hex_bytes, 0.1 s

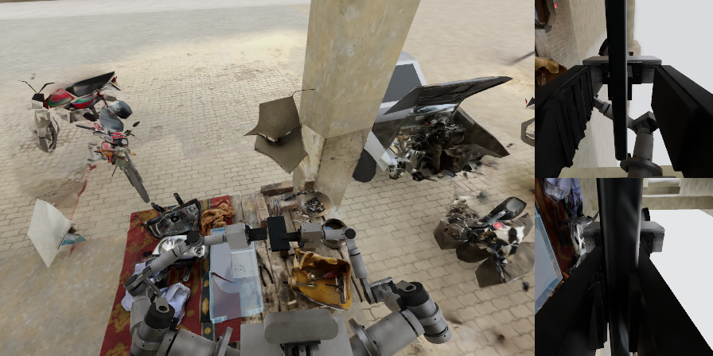R 62 900 504, -100 5 -3, -5 -100 1, 9. L -24 900 523, 99 -4 11, -4 -100 1, 38. Camera 1206, -1 72 70, 100 1 0

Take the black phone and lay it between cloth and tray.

800800800800800800FFF80380084B8008008007E3
